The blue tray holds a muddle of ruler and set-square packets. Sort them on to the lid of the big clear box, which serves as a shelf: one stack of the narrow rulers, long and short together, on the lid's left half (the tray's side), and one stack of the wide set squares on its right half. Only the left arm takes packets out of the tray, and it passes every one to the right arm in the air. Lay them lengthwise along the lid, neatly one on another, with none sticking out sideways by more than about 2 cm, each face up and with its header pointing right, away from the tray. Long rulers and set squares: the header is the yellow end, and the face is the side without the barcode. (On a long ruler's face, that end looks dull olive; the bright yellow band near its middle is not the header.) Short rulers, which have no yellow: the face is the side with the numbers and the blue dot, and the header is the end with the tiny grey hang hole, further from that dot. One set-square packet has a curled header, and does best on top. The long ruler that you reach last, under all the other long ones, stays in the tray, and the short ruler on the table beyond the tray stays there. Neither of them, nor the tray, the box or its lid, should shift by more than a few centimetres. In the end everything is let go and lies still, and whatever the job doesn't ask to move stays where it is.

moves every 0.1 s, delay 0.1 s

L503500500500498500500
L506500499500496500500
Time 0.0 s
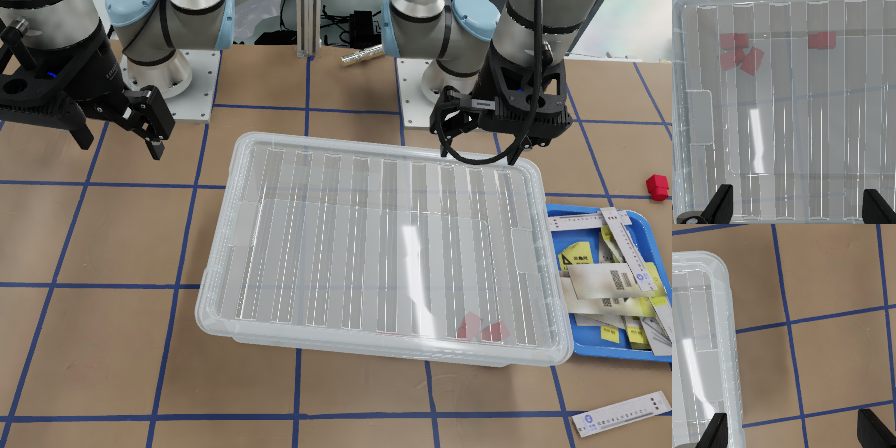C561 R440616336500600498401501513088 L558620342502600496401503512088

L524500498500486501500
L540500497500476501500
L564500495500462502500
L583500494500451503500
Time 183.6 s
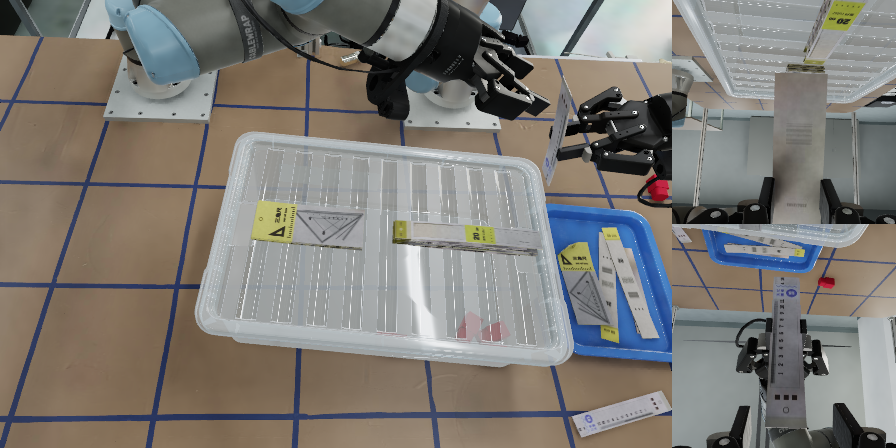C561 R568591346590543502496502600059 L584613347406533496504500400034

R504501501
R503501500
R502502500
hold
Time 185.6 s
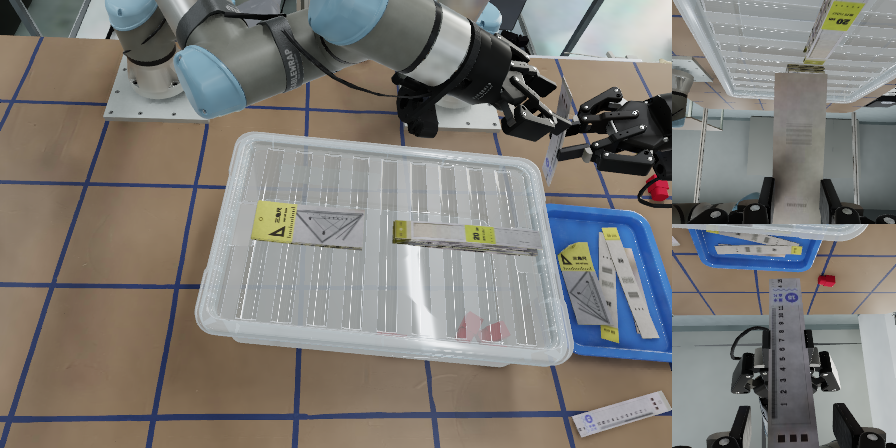C561 R578598346590543503497500600059 L584613347406533496504500400034

R504501500500500500463
R502500500500500500463
hold
R501500500500500499473
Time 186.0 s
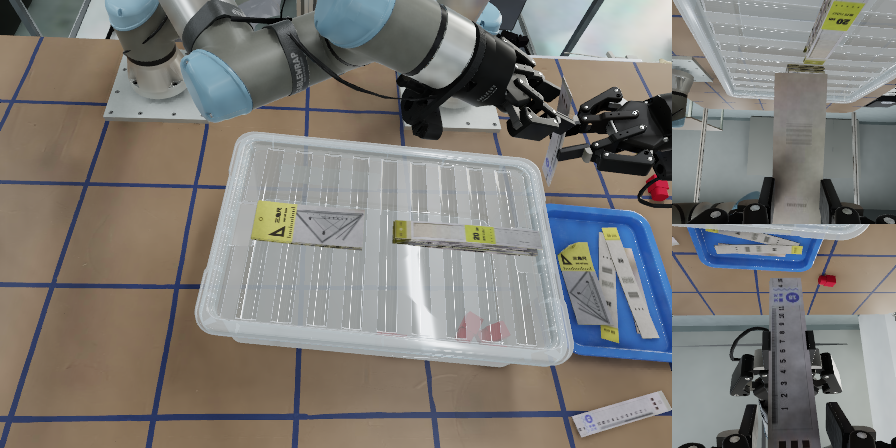C561 R579598346590543503497500600035 L584613346406533496504500400034

R501500500500500499487
R500500500500500500489
R500500500500500500489
R500500500500500500489
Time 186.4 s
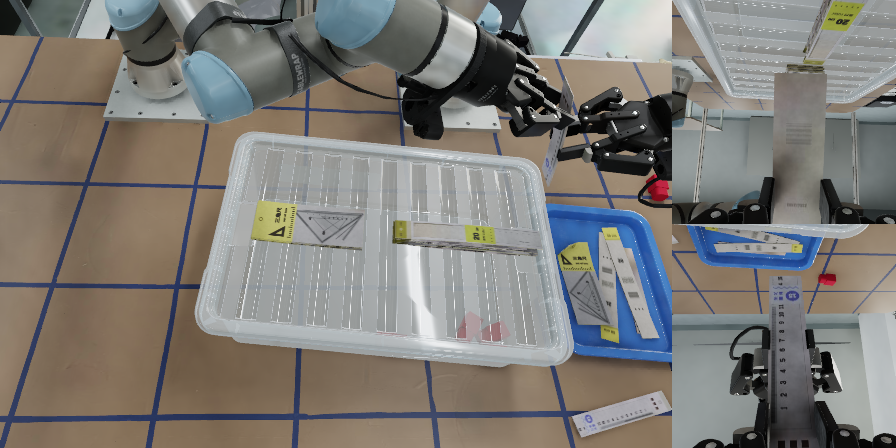C561 R579598346590543503497500600034 L584613346406533496504500400034

L500500501500500500522
L500500501500500500522
L501500501500500500522
L503499501500500500522
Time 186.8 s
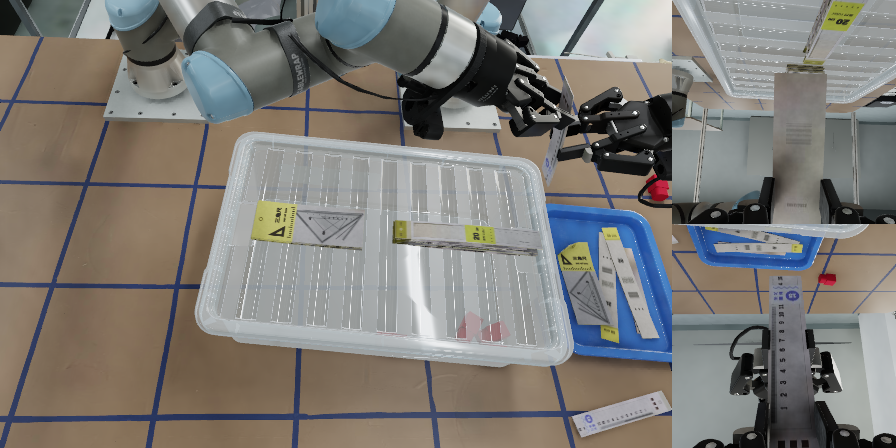C561 R579598346590543503497500600034 L584614347406533496504500400040

R499500500 L518494500500500500516
R499500500 L532490500
R490502496 L559486495500500498500
R482504492 L581485490500500496500
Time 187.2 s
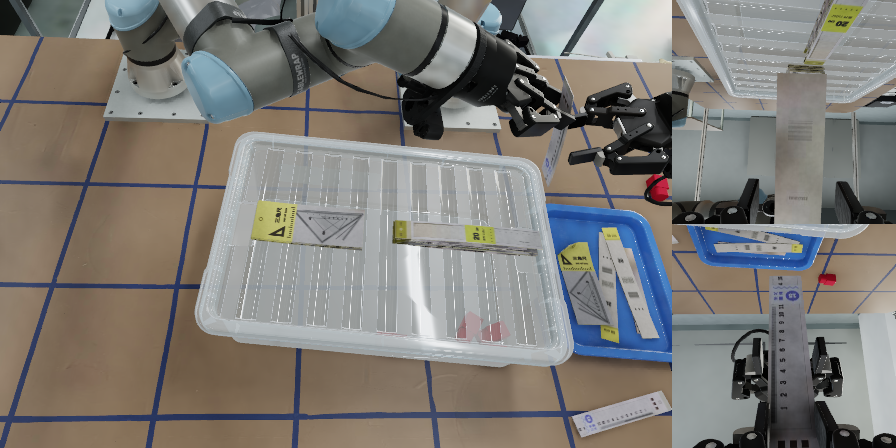C561 R579598346590543503497500600034 L589612347406533496504500400056

R470510487496498500490 L592493485500500486532
R460514483492496501490 L596502480500500476531
R453522480480491502490 L595526478501500465531
R449529479470486503490 L593546475501500456531
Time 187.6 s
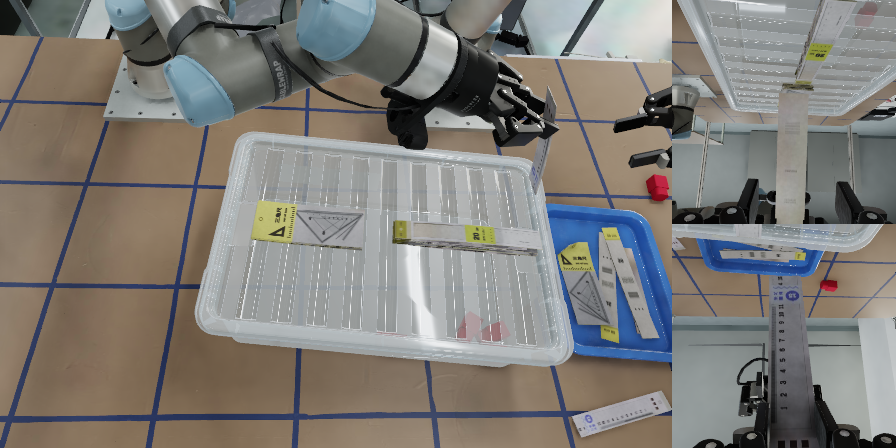C561 R572601342590543503495504600034 L611611343411545497503499400068

R448536478455478505490 L590565475502500450520
R448541478444472506490 L588577474502499446505
R457544482435465508490 L573584477502499444500
R466546486429461509490 L559586482501499443500
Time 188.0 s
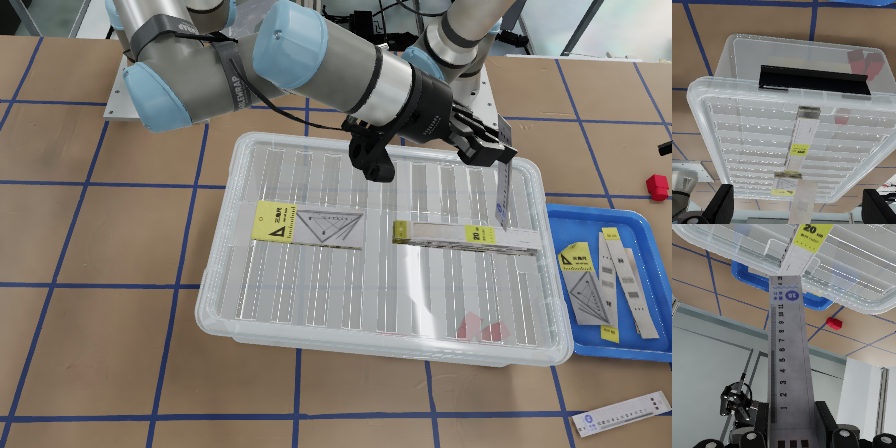C561 R560610337588548502476540588034 L632628338437578499502500400087

R477547491426457510490 L540583487501499444500
R486548495423453511490 L526579492501499445500
R491550497421450511490 L515561495500499455500
R495551499420447512490 L508544497500499463500
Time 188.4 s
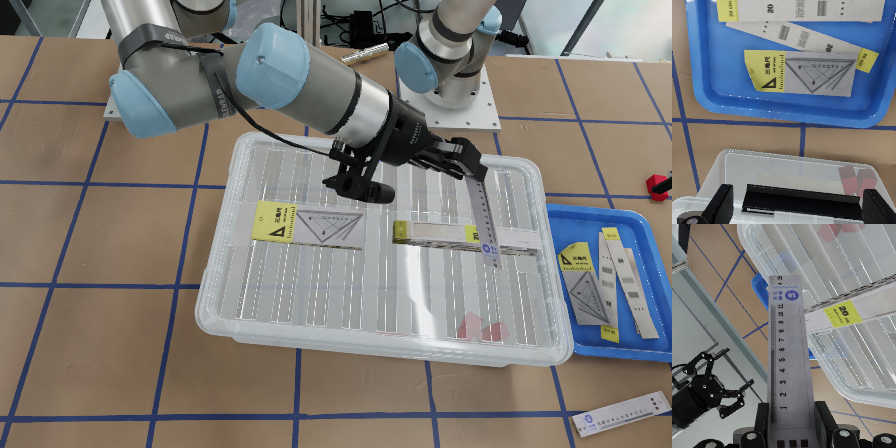C561 R554622335583556500447578534034 L642650335483598501502501400087

R498554500420443513490 L504526498500500475500
R499555500420440513490 L502514499500500485500
R499556500421437514490 L501507499500500492500
R499557500421435515490 L500503499500500496500
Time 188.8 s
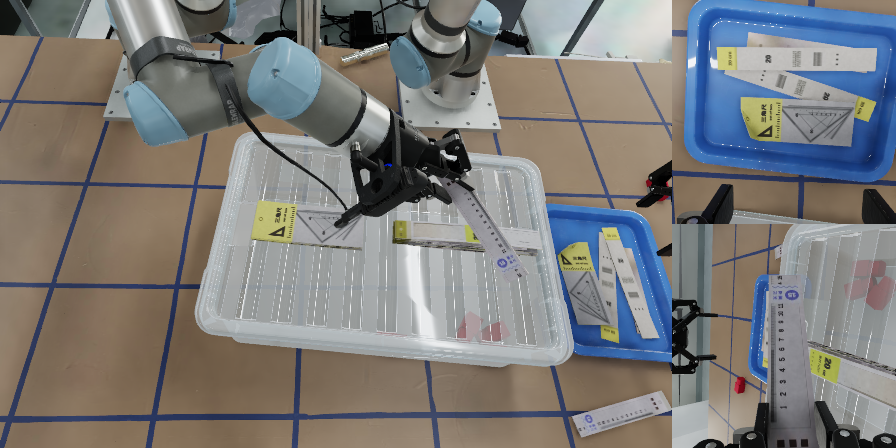C561 R554631335578563498439575474034 L642654335498600501502501400087

R499555500423434515490
R499554500426434515490
R499547500434439514490
R499541500442445513490
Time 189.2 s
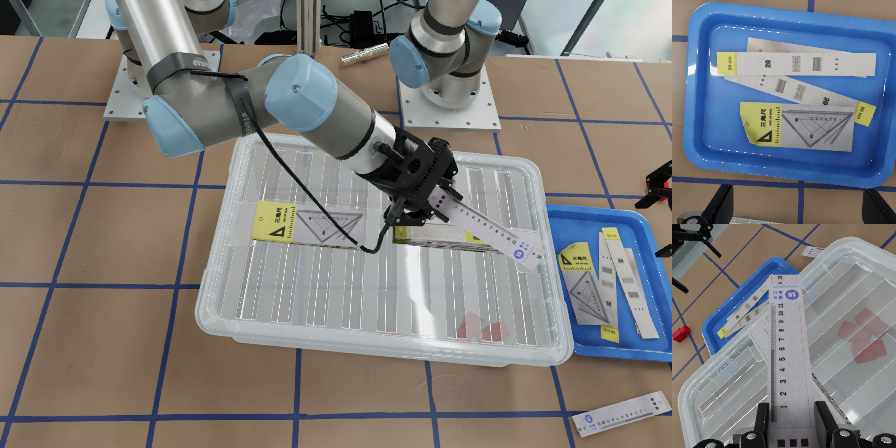C561 R554643334571570496463533413034 L642655335500600501502501400087

R500532501456457510490
R500523501469469508490
R500514501482481505490
R500508501490490503490
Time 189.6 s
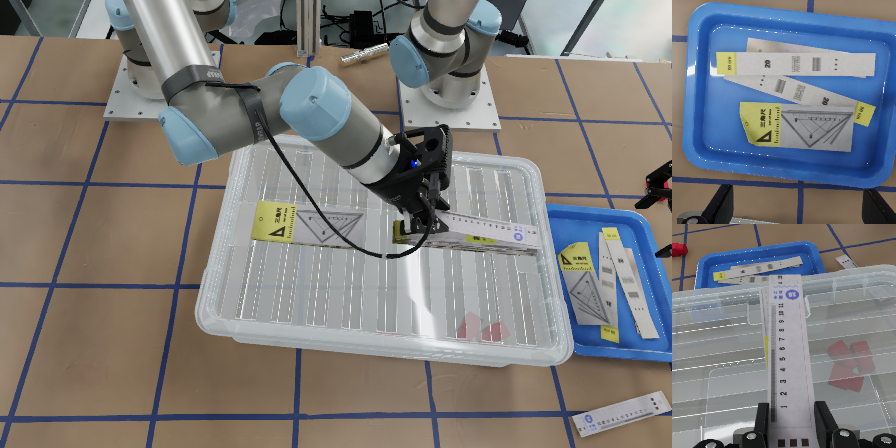C561 R554649335567574495488504401034 L642655335500600501502501400087

R500504500495495501490
R500502500498497501490
hold
hold
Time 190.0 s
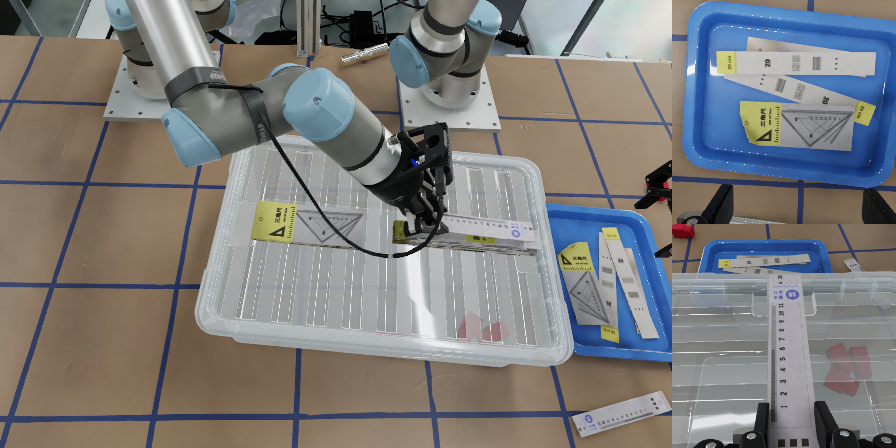C561 R554651335566575495493500400034 L642655335500600501502501400087

hold
hold
hold
hold
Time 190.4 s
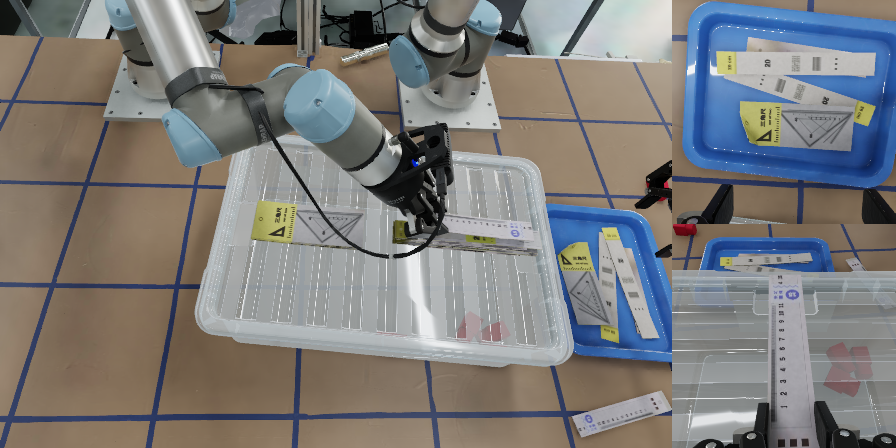C561 R554651335566575496494500400034 L642655335500600501502501400087

R501501500 L504502500500504500500
R501503500 L509504499500508500500
R500506500 L523518498499525500460
R500509500 L537531496499541500460
R500512501 L548549494499558500460
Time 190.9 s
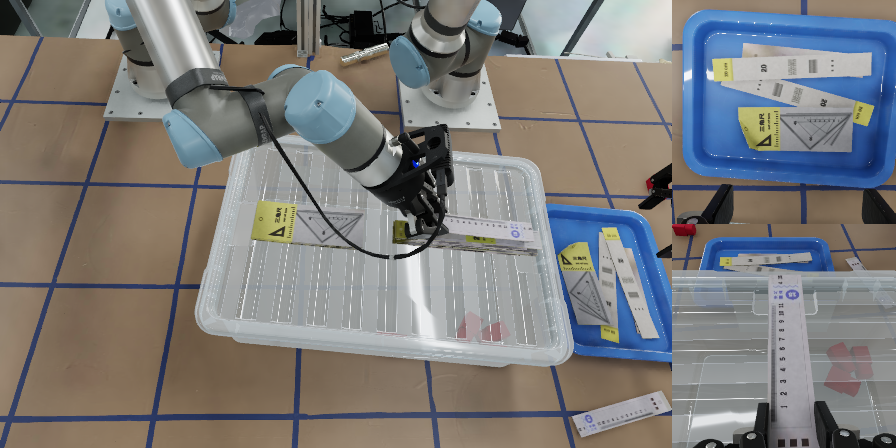C561 R554651335566575495493500400034 L647658334500600500485500401082

R500514501 L555564494500570500490
R500513501 L558574494500577500471
R500511501 L560579494500581500485
R500508501 L550582495500582499500
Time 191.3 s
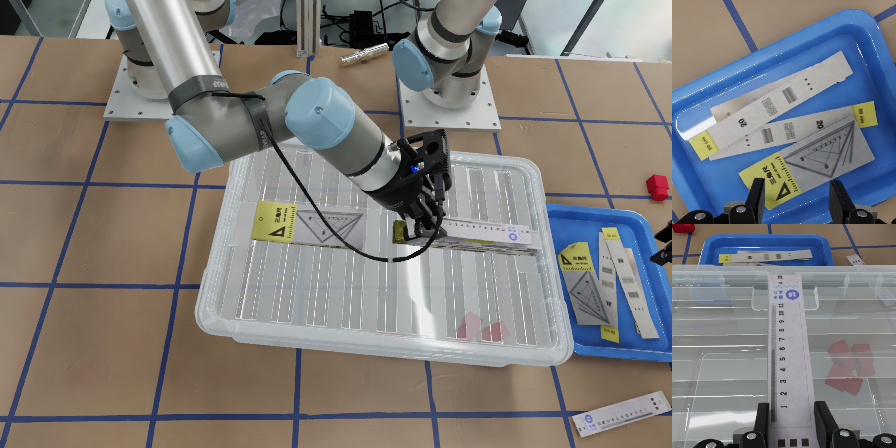C561 R554654335566575495493500400034 L661673332500600499431500427047

R500505501 L540584497500583499500
R500504500500500500522 L527580498500572499500
R500503500500500500522 L516575500500560499500
R500502500500500500522 L508557500500541500500
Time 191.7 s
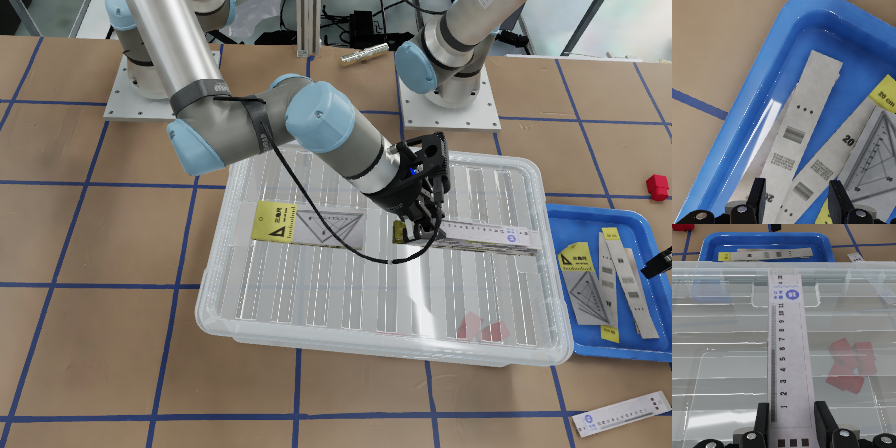C561 R554655335566575496493500400036 L668691331501600499402500479047

R500501500500500500522 L503541501500525500500
R500501500500500500518 L501525501500513500500
R500500500 L500514501501506500500
L499508501
